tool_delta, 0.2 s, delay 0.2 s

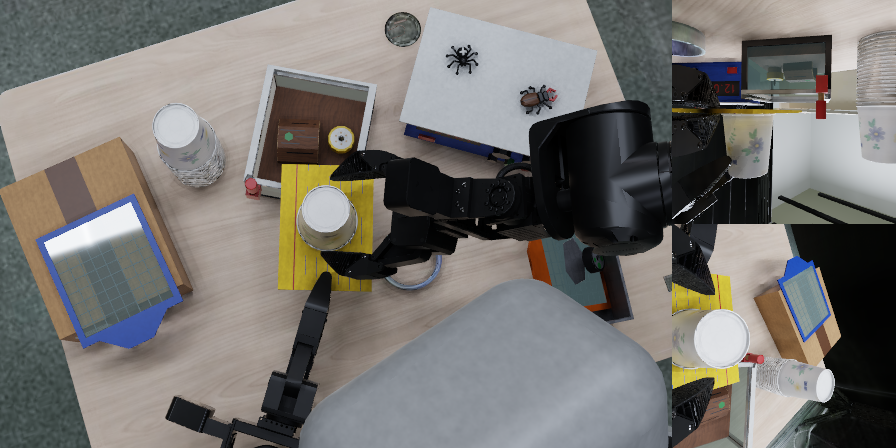R -11 1069 182, -76 65 9, 12 0 99, 81. L -13 1123 112, 28 -1 96, -1 -100 0, 4. Camera 1233, 0 99 16, 100 0 0

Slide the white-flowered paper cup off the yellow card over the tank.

R501500503500501500492 L500500500500500500496
